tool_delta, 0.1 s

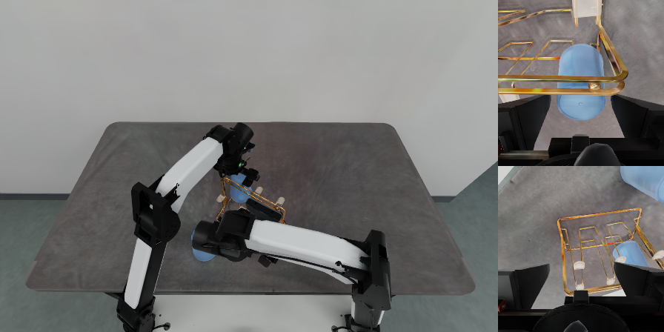R 9 637 279, 20 84 50, -81 -15 57, 87. L -36 682 502, 14 97 19, -84 1 54, 75. Camera 823, 0 78 63, 100 0 0

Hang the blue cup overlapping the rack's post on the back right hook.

R500500500500500500501 L498502486500501500501
